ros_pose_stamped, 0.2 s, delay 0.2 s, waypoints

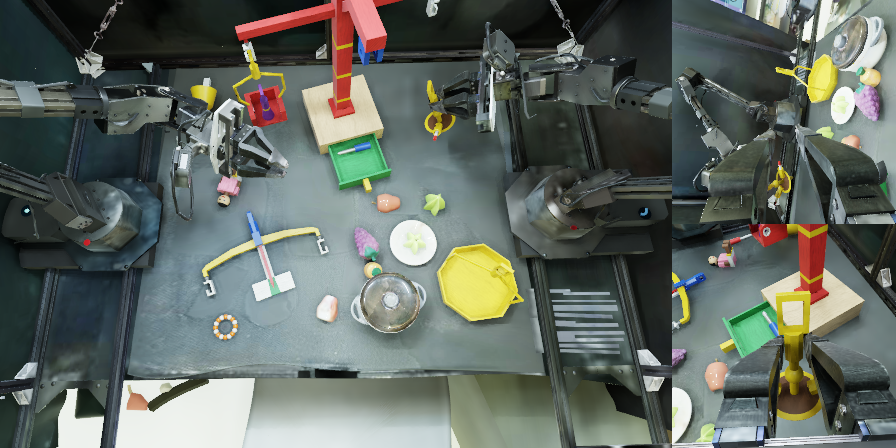R 183 -201 179, 15 90 -41, 97 -21 -11, 15. L 22 85 237, -52 -85 -12, -21 26 -94, 15. Camera -257 -3 828, 29 0 -96, -2 -100 0
right_pose: {position: {x: 0.1830, y: -0.2007, z: 0.1787}, orientation: {x: -0.672, y: -0.502, z: -0.395, w: 0.376}}
right_gripper: {position: 0.0149}
left_pose: {position: {x: 0.0224, y: 0.0847, z: 0.2374}, orientation: {x: -0.086, y: -0.744, z: 0.600, w: 0.280}}
left_gripper: {position: 0.0152}

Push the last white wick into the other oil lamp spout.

right_pose: {position: {x: 0.2105, y: -0.2221, z: 0.2138}, orientation: {x: -0.623, y: -0.457, z: -0.428, w: 0.469}}
right_gripper: {position: 0.0000}
left_pose: {position: {x: 0.0224, y: 0.0847, z: 0.2374}, orientation: {x: -0.086, y: -0.744, z: 0.602, w: 0.276}}
left_gripper: {position: 0.0149}
